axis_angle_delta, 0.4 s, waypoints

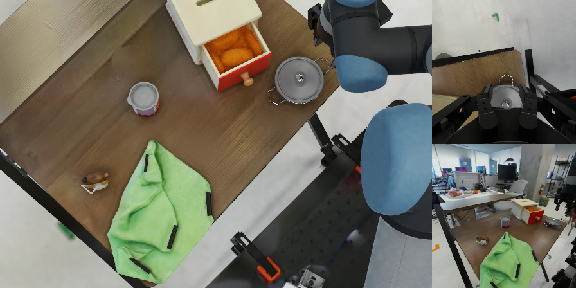R 505 -229 100, 0 0 -100, -99 13 0, 47. Camera 269 284 1438, 18 -16 -97, -67 -74 0

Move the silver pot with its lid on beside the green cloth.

position: -0.1 -0.1 -6.8; gripper: 4.7
